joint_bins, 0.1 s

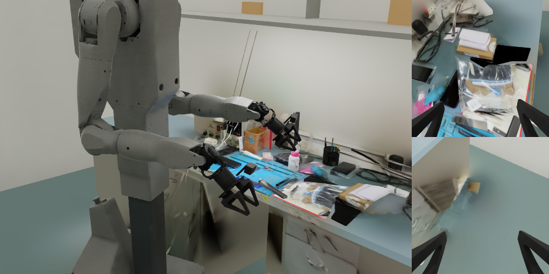R joints 6 -9 -1 96 -1 -39 0, 593 -297 226, 78 -8 -62, 0 -99 13, 89. L joints -6 8 0 -98 0 40 -1, 592 289 234, 78 9 -61, -1 -99 -16, 89. Torso joints -65. Base. Camera 955 -1396 879, -40 85 -34, 90 43 0

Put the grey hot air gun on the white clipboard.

128 128 128 128 128 128 128 252 128 129 128 128 128 128 131 252 128 128 128 128
